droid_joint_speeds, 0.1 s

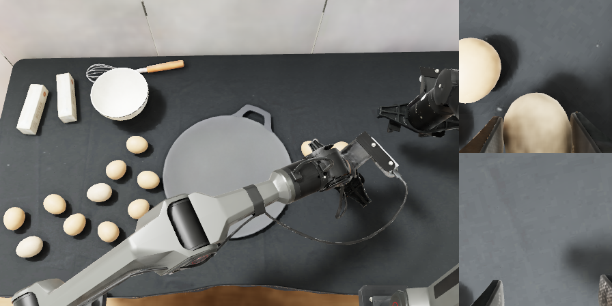R joints -11 106 -68 0 45 0, 374 -376 89, 16 -2 -99, -19 -98 -1, 56. L joints -65 153 -135 7 50 -13, 288 -242 48, 27 -36 -89, -81 -58 -1, 41. Camera -2 -8 866, 38 2 -92, -1 -100 -2

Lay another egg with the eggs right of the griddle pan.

[0.00, 0.00, 0.00, 0.00, 0.00, 0.00, 0.45, 0.04, 0.06, 0.05, -0.01, -0.15, -0.03, 0.65]
